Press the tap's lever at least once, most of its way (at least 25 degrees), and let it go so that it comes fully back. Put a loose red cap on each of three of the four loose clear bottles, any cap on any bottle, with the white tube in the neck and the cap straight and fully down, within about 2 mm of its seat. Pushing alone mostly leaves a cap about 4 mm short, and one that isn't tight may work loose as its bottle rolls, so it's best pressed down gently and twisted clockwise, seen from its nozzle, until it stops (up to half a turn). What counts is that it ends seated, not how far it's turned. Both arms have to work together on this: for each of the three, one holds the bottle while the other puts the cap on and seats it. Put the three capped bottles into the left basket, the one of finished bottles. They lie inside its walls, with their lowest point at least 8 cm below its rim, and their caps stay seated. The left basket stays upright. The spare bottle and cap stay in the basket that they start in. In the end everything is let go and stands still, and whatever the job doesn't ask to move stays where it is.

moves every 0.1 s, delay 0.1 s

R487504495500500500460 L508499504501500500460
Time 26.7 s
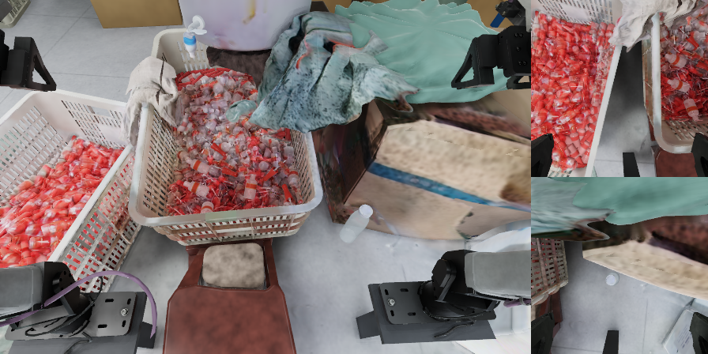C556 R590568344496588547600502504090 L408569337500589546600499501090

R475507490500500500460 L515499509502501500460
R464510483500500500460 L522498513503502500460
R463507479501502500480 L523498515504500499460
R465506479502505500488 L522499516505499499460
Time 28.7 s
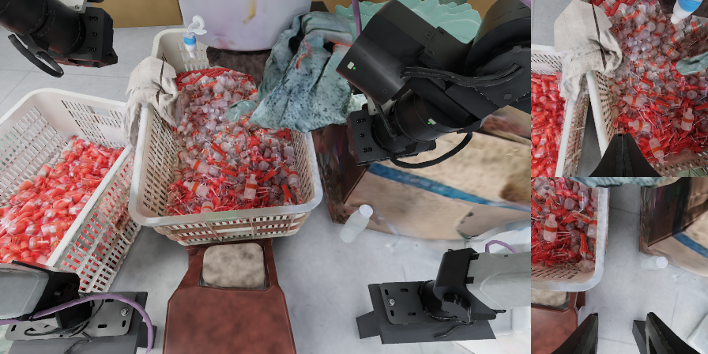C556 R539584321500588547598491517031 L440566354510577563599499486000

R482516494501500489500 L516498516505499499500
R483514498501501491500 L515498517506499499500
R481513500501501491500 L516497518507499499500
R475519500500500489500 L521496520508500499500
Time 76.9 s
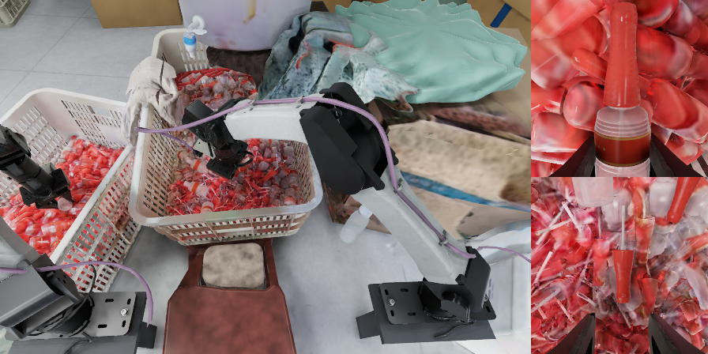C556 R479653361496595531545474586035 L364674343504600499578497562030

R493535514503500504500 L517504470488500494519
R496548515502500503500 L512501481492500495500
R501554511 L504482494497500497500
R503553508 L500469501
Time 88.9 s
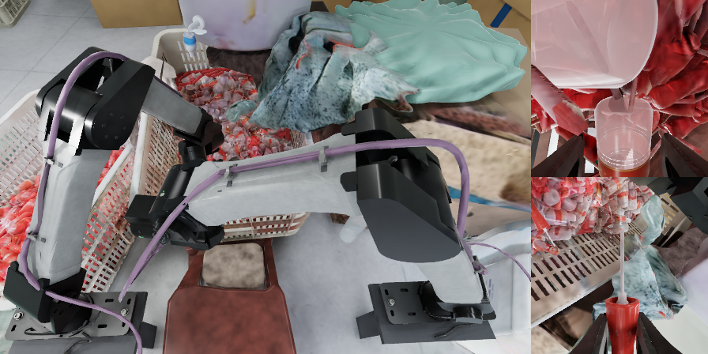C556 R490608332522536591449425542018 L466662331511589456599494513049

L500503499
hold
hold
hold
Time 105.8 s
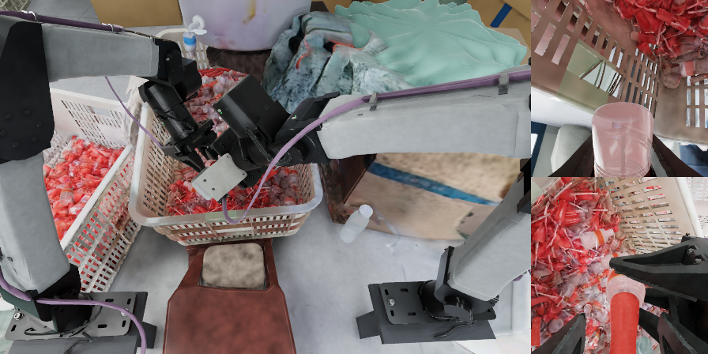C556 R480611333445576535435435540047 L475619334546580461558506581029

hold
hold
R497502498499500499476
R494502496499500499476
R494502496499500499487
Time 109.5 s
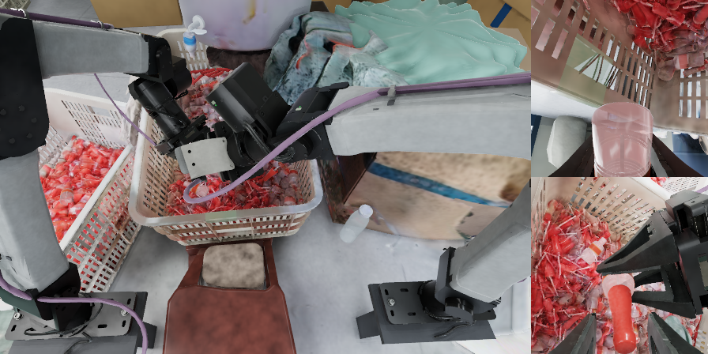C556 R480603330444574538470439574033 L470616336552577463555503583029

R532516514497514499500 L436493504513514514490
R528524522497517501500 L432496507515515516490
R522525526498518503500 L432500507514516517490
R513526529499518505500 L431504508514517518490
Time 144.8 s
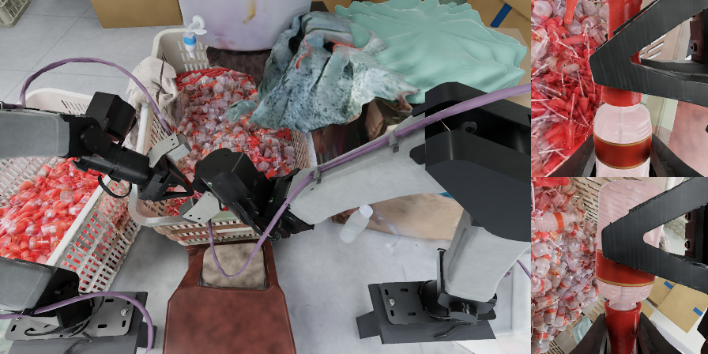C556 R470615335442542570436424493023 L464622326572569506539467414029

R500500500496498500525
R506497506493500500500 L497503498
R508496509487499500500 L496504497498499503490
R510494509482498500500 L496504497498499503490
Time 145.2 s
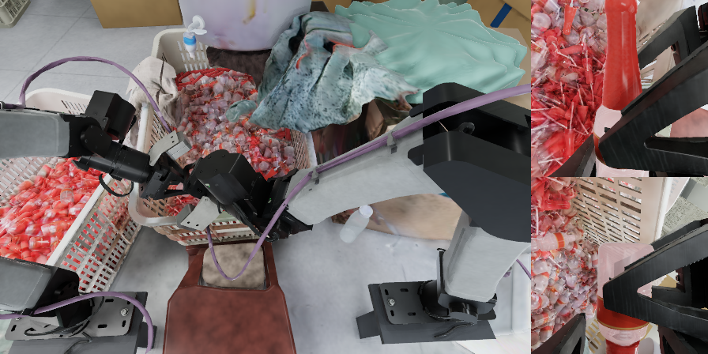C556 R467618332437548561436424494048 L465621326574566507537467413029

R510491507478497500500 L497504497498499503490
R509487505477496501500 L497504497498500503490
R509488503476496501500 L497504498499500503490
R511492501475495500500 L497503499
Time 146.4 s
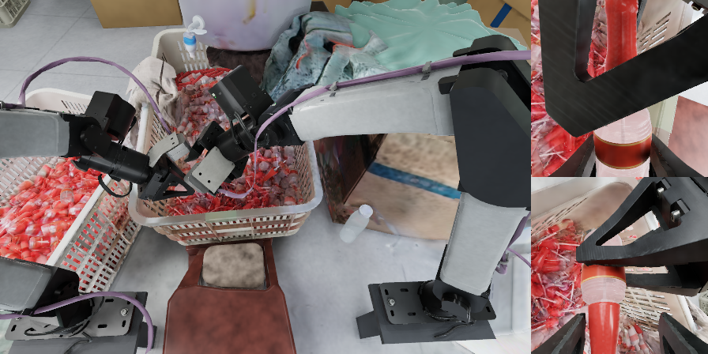C556 R467615333429570497433433531048 L464622326573569506538467414029

R511501497473493497500
R511500497474493497500
R512501495474492496500
R514504492473491495500
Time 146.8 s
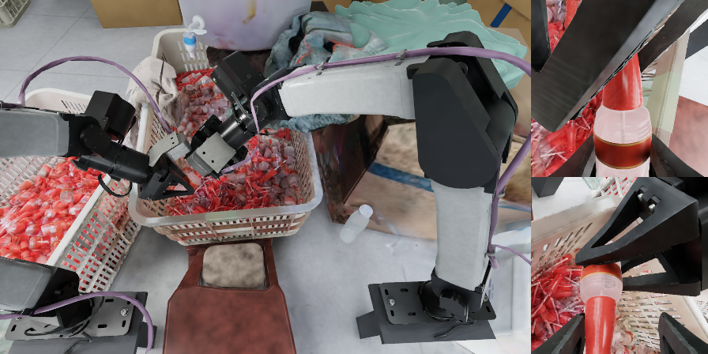C556 R467614334429566475431440540048 L464622326573568506538468413029

R514504491472491495496
R515503491471491495500
R516502491473498492491
R515500491476505489493
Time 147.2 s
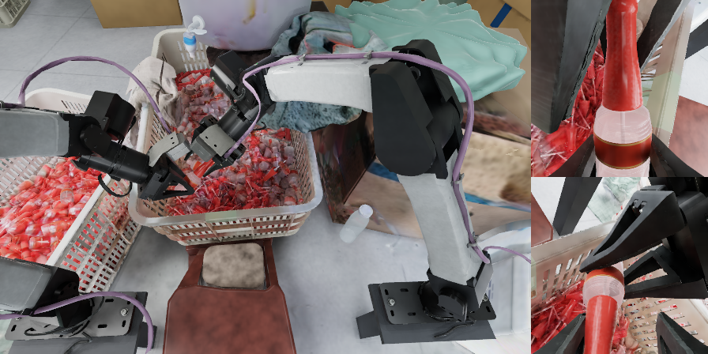C556 R467616333433557453426452547042 L464622326573569507538468413029

R515499492483506489500
R512498495489505491500
R511500498493504492500
R510502499495504493500
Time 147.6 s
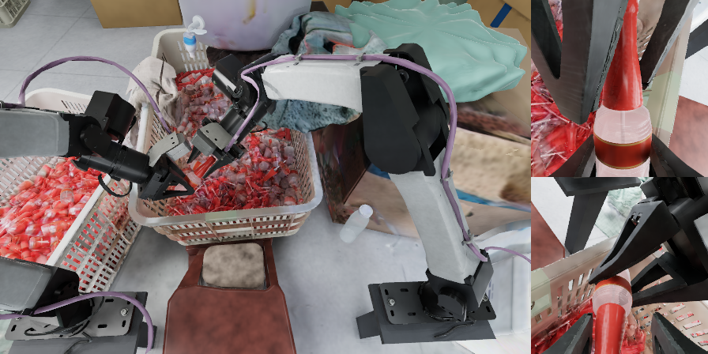C556 R468615331434554449426459553038 L464622326573569506538468413029

R510502500496503493500
R510502500496503494500
R509502501497503495500
R507501502498502496500
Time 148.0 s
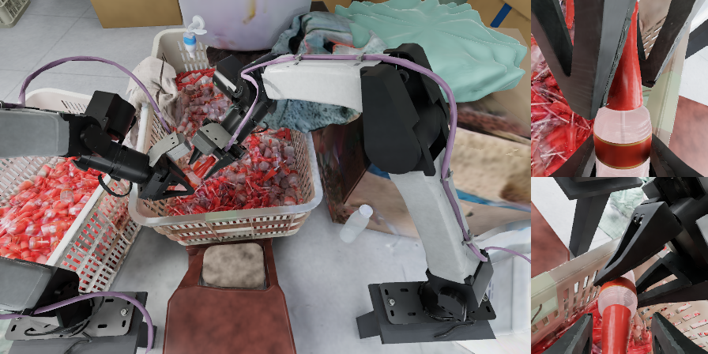C556 R469615331435555448425464556038 L464622326573569506538468413029

R505501502500501497500
R504501500
hold
hold
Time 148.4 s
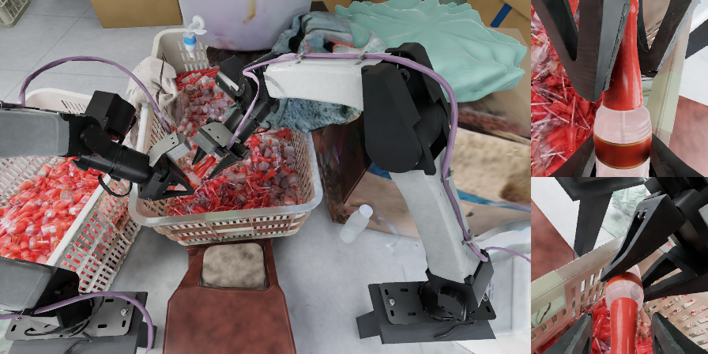C556 R470615331435555448425467557038 L464622326573569506538468413029

hold
hold
hold
R499498500
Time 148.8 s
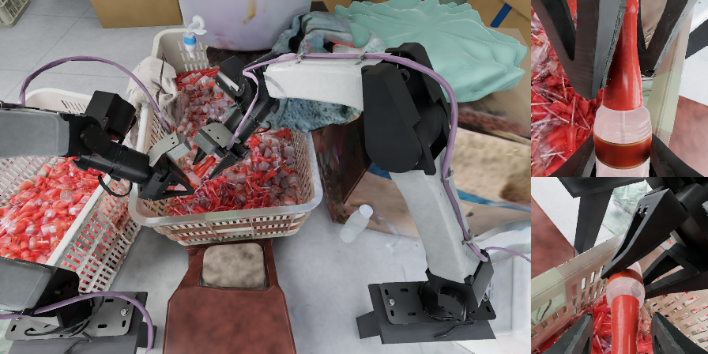C556 R470616331436556448425467557038 L464622326573569506538468413029

R499498500
R499498500
R498498498499501503485
R497498497498501505485
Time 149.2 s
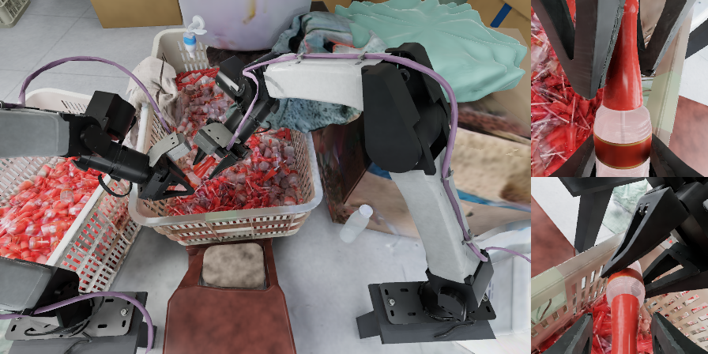C556 R471616331436557448425467557032 L464622326573569506538468413029

R497498498498501505477
R496496499498501504485
R497496498498501503491 L499499502
R497496498498500502492 L499499502
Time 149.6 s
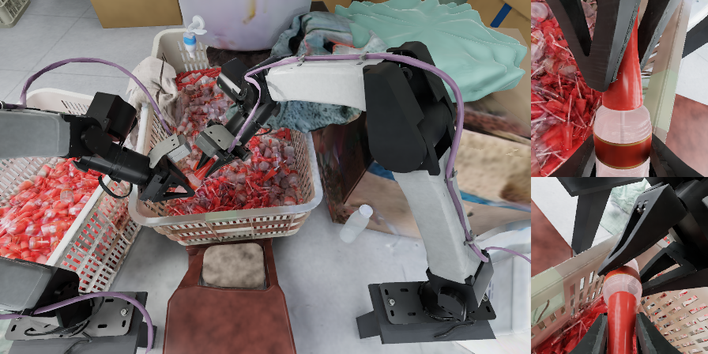C556 R470616331434555449426465558018 L464622325573569505538466414029

R497496499498500502492
R495498498498500502490
R493499496498500502490
R492501495
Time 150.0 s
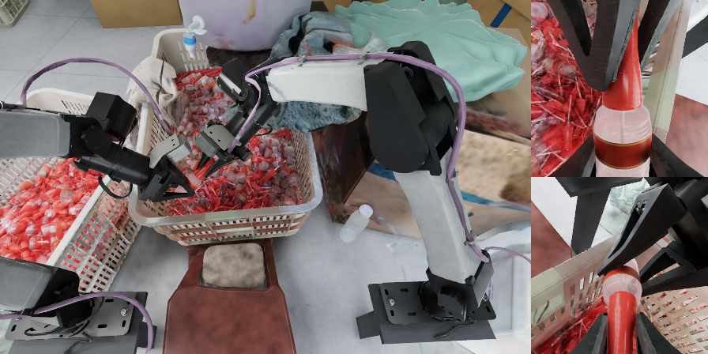C556 R470616331434555449427466559018 L464622325572569505538466414029

R491503494
R490504493
R490503493488508493490 L501499502
R491502494476517484490 L502498502
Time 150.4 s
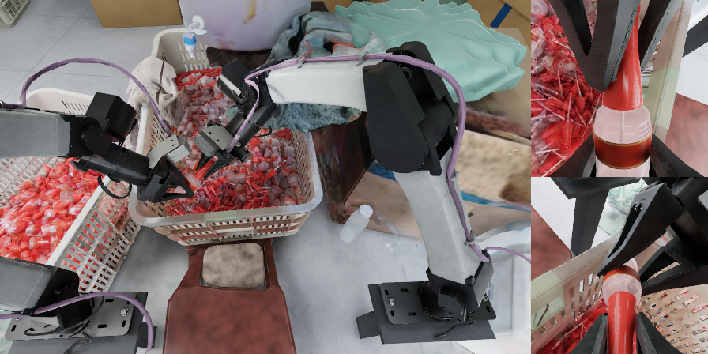C556 R470617331433554449428469562018 L464623325572569505539466414029

R491502494467525477490 L502498503
R491502494461529472490 L502498503
R491501495458532470490 L502498503
R491500495457533469490 L502497503
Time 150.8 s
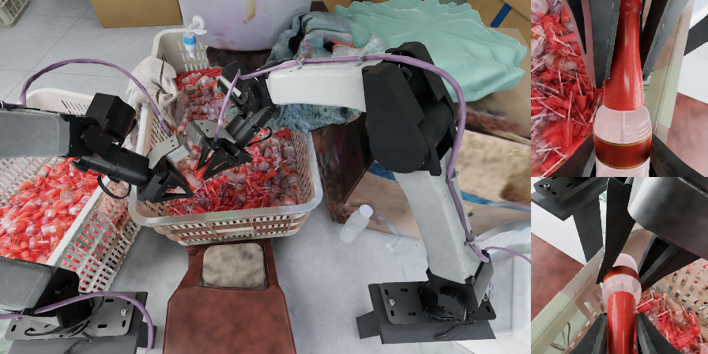C556 R470617330433554449444509583018 L463623325572570505539466414029

R491501495456533469490 L502497503
R500500500500500500490 L503497502
R500500500500500500490 L503497502
R500500500503497503490 L504497503
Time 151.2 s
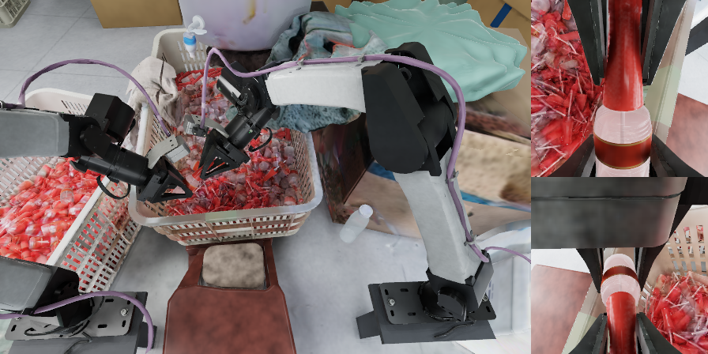C556 R470617330433553449460532586018 L463623325572570505539466415030

L503497502
L503497501
R498500499 L502497501
R498501498 L502497501
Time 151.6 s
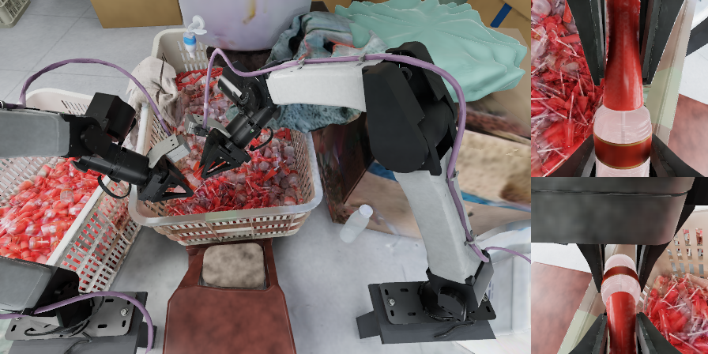C556 R470617331432553449460532586018 L463623325572569505539466414030

R498501499 L502497501
R499499500501499500517 L502498501
R501498501501499500517 L502497501
R507494506501500500513 L498500499
R513489512 L490505495
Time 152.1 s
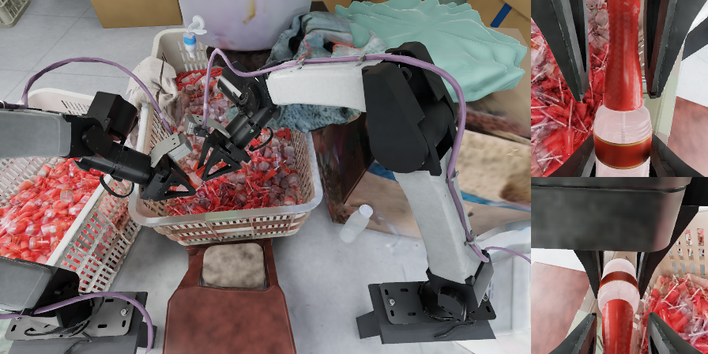C556 R470617330433553448460532586033 L465622326574567506536467413030

R518484515 L478505494496495504490
R521480519 L466504493495492506490
R517484514 L454504492491489509490
R511489506 L449505489488487511490
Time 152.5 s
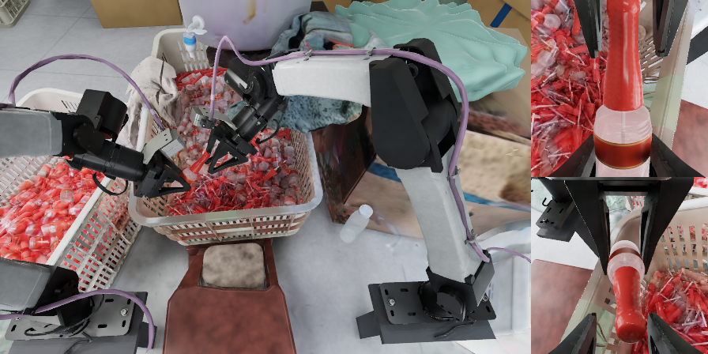C556 R474613335432554450461531587033 L459620328574567512542469415030

R506494500 L453506487487488511490
R503495499 L451507487487488512490
R502494499 L449507486486488513490
R502494500 L448508486485488513490
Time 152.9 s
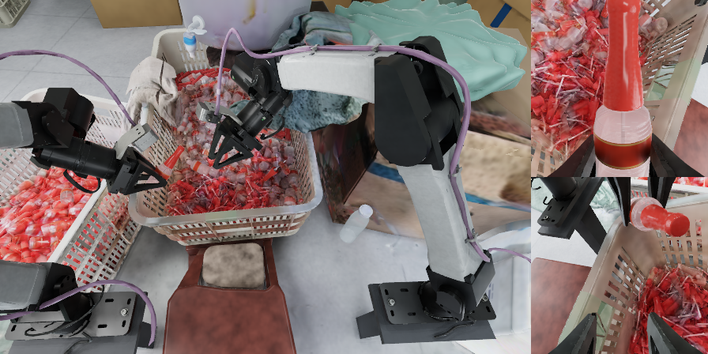C556 R476613335433554449461532586033 L446619329568571518555466424030

R501494501 L448509485485488513490
R501495501 L449511483483488513490
R500496501 L449513482482488512490
R500498500 L448515483481488511490
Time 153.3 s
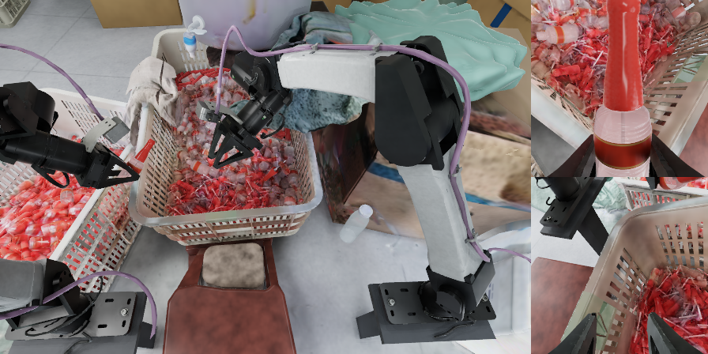C556 R476612335433554449460531586033 L431618331559577523569467435030

L448515483481488511490
L449515482481489510490
L450515482481489510490
L451516482481489509490
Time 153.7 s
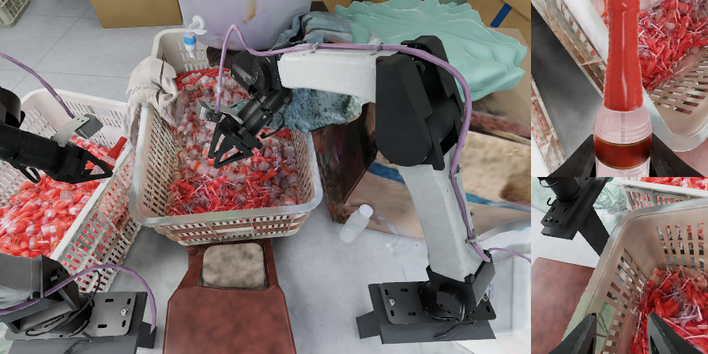C556 R476612335433553449459531586033 L415619333549583525580468448030

L452517481481489509490
L452518481481488508490
L453518481481488508490
L453518482481487507490
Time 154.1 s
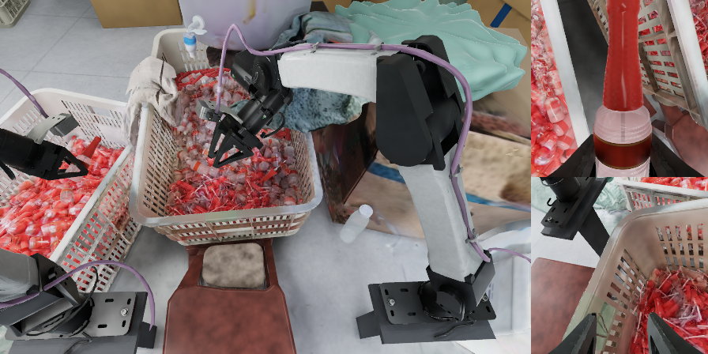C556 R476611335433553449459531586033 L401622335540588525588471461030

L454520482480486507490
L454521482480485506490
L455523482480485506490
L455525483480484506490
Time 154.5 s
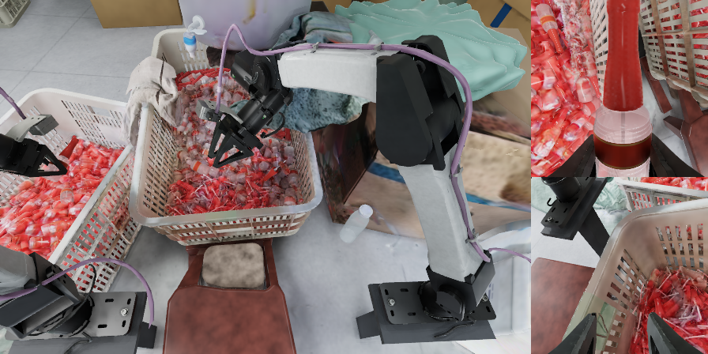C556 R476611335433553449459531586033 L387625337532592522593474475029

L454526483481484506490
L454527484481483506490
L455529484481483506490
L456531484481482507490
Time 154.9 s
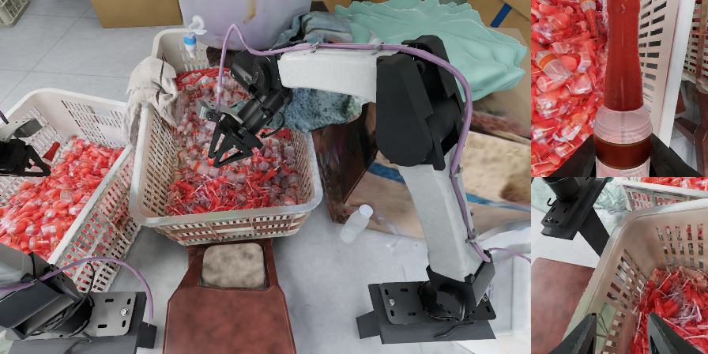C556 R476611335433553449459531586033 L373631339524595518597477490029

L459532484481483506490
L460535483481482506490
L460538483481481507490
L463538482482482507490
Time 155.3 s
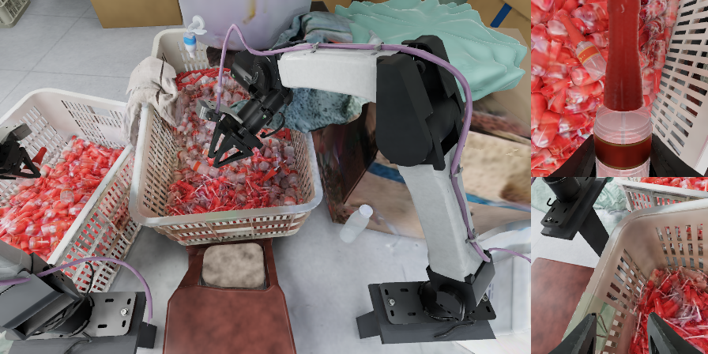C556 R476611335433553449459531586033 L362639342516598513598483506029

L467541481482481506490
L468543481482481506490
L470544481482481506490
L474547480482481506490
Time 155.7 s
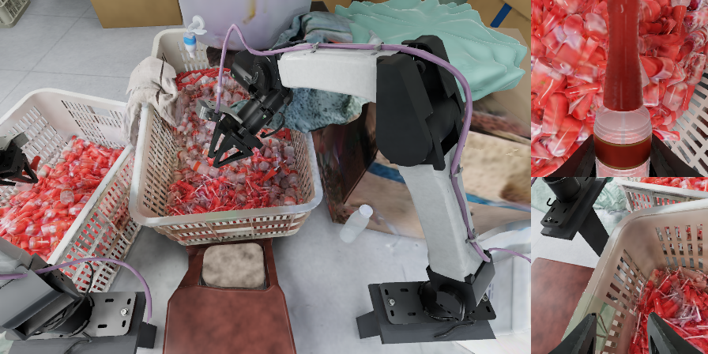C556 R476611335433553449459531586033 L353650344510599508597488522029

L477549479482481507490
L482544478483483506490
L488544477485487505490
L493543477487492503490
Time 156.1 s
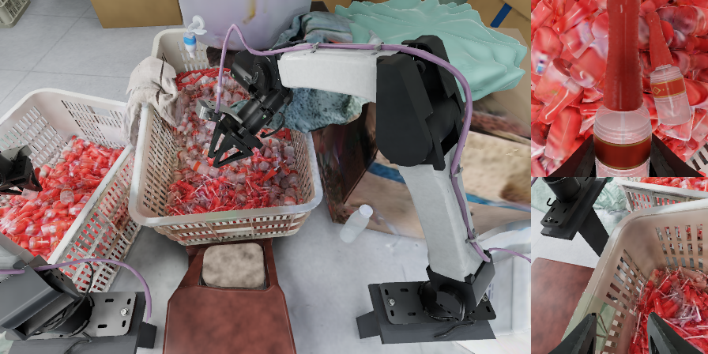C556 R476611335433553449459531586033 L348663344506600502593494536030

L495541477488494503490
L496539477489496502490
L497531478489497502490
L497525478490497502490
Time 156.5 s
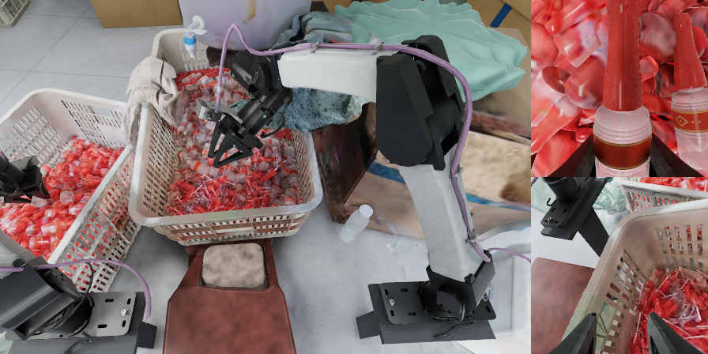C556 R476611335433553449459531586033 L348672344505600501592495539030

L497518478490497502490
L498514477490497501490
L500511476489498500521
L501510475488498500521
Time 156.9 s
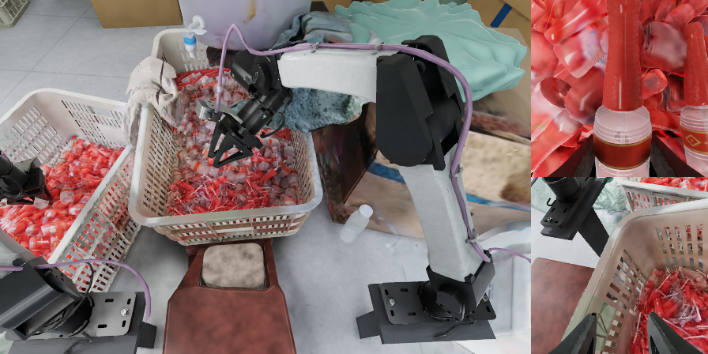C556 R476611335433553449459531586033 L347674345504600503592495539030

L501510474488498500519
L502511473488498500500
L502496473488498499500
L502481474488498499500
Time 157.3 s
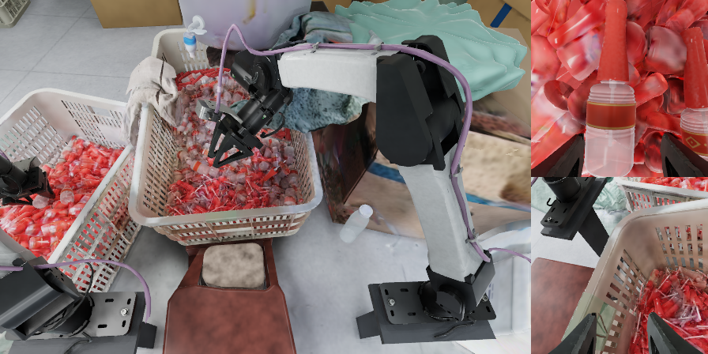C556 R476611335433553449459531586033 L346673346503600503592496539049

L502476474488498499500
L500463476489498501500
L498453478490498502500
L498448477489498501500
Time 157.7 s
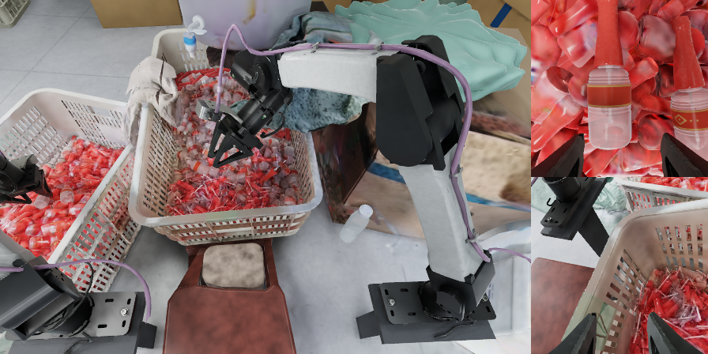C556 R476611335433553449459531586033 L347666345505600502592495539049

L499450476489498501500
L501457475488498500500
L504466472487498499500
L504472472487498499500
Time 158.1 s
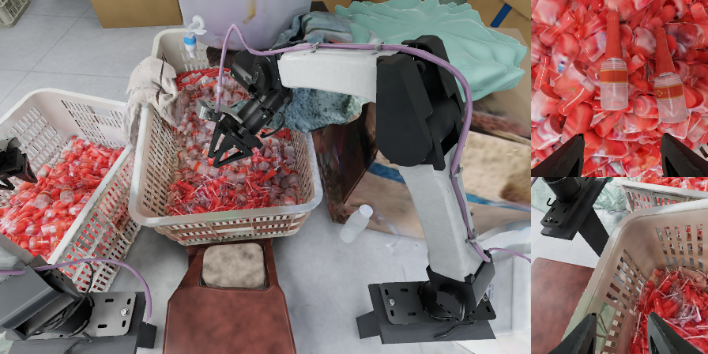C556 R476611335433553449459531586033 L346652346503600503592496539049

L503477472488498499500
L502480473488498500500
L501481474489498500500
L500482476489498501500
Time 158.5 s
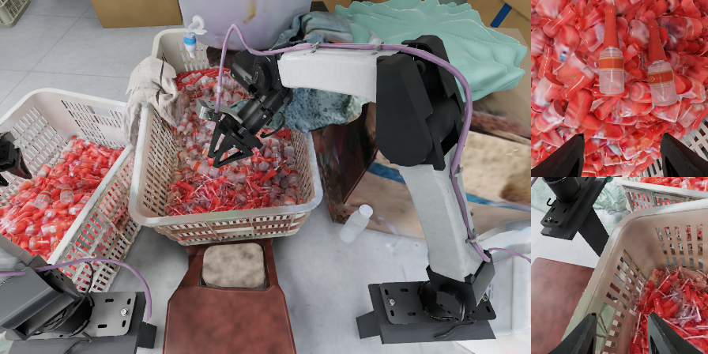C556 R476611335433553449459531586033 L347647345505600502592495539049

L500483476489498501500
L499483477490498501500
L499483476490498501500
L499485476490498502500
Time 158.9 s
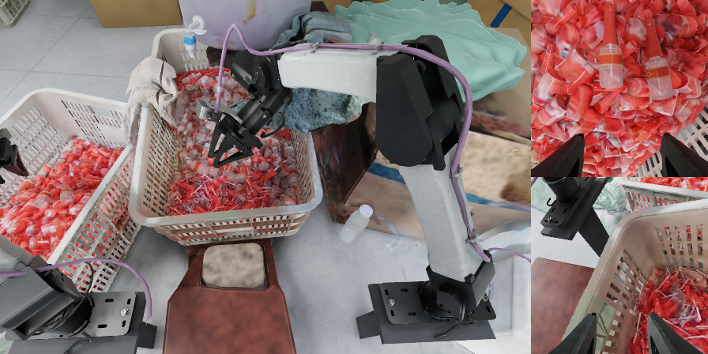C556 R476611335433553449459531586033 L347644345505600501592495539049

L499488476490498502500
L499491477490498502500
L499493476489498501500
L499494476489498501500
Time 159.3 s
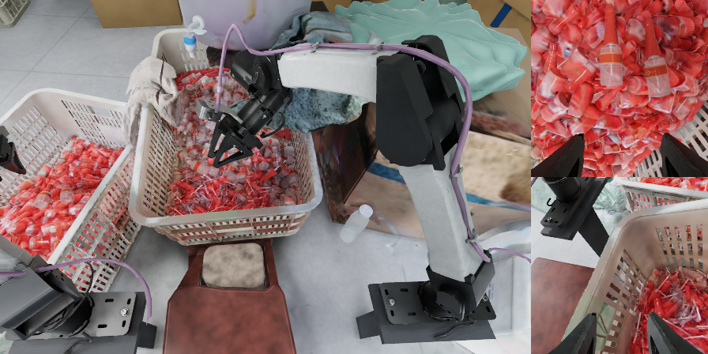C556 R476611335433553449459531586033 L347643345505600501592495539049

L499494477490498501500
L499495480491498501500
L499496484493498501500
L499497488495499501500
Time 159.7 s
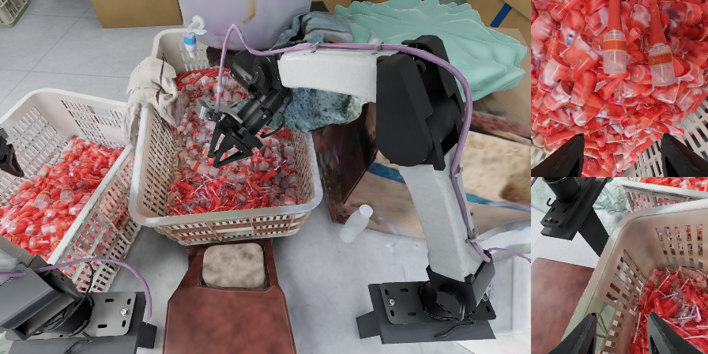C556 R476611335433553449459531586033 L347642341505600495592498540049

L498499493497499501500
L498500496
hold
hold
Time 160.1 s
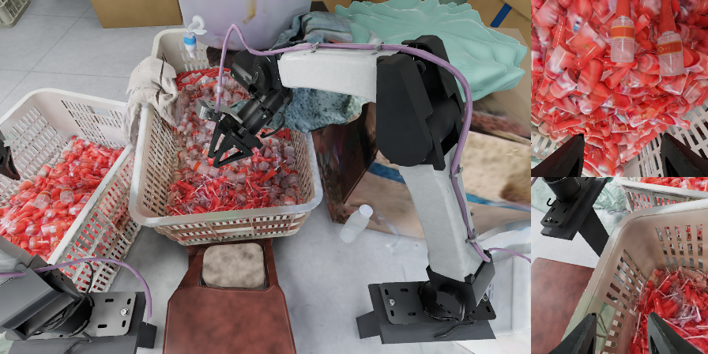C556 R476611335433553449459531586033 L347641339504600492591500541049

hold
L501501502
L501501502
hold
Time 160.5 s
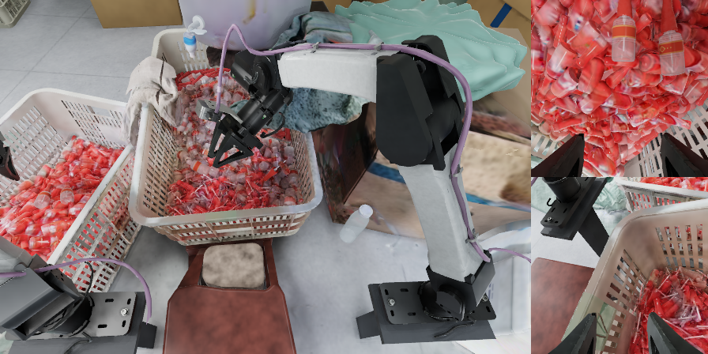C556 R476611335433553449459531586033 L347641339504600492591500541049

L501501502
hold
hold
hold
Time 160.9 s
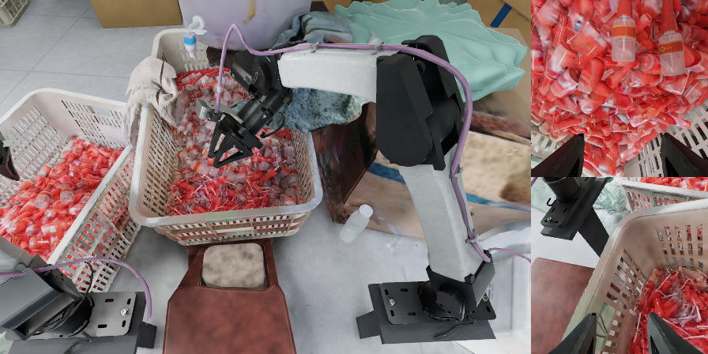C556 R476611335433553449459531586033 L347641339504600492591500541049

hold
hold
hold
hold
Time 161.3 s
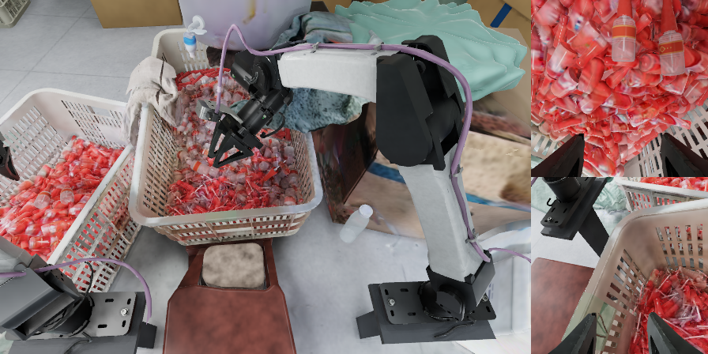C556 R476611335433553449459531586033 L347641339504600492591500541049

done
